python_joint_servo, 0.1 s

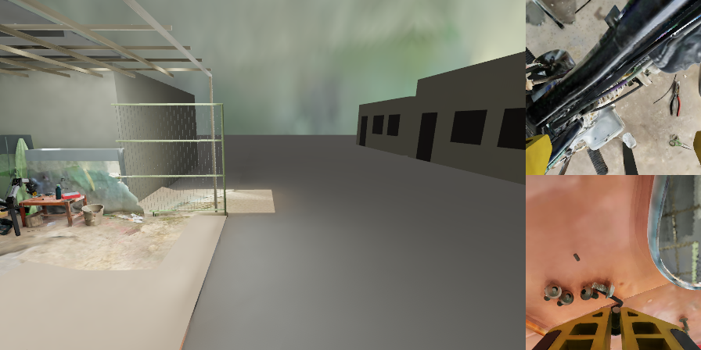R joints -41 140 125 -73 17 -55, 327 -666 57, -18 -24 -95, 24 -95 20, 5. L joints 14 78 97 -84 6 10, 273 359 305, 43 0 -90, 3 -100 1, 94. Camera -4521 732 1173, 48 -85 -22, -87 -49 0
right.servo_j([-0.724, 2.450, 2.183, -1.277, 0.300, -0.952])
right.gripper.move(0.005)
left.servo_j([0.237, 1.358, 1.689, -1.466, 0.097, 0.182])
left.gripper.move(0.094)

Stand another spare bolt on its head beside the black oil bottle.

right.servo_j([-0.900, 2.173, 1.827, -0.883, 0.000, -0.964])
right.gripper.move(0.000)
